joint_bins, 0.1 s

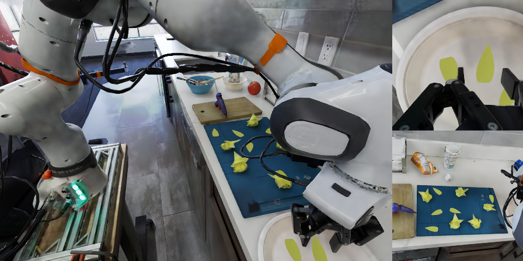R joints -17 35 -21 -94 15 128 72, 561 -392 36, 0 0 -100, 90 -44 0, 52. Camera 289 -535 451, 17 82 -55, 97 -22 -4

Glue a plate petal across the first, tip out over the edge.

128 129 128 128 128 129 128 148
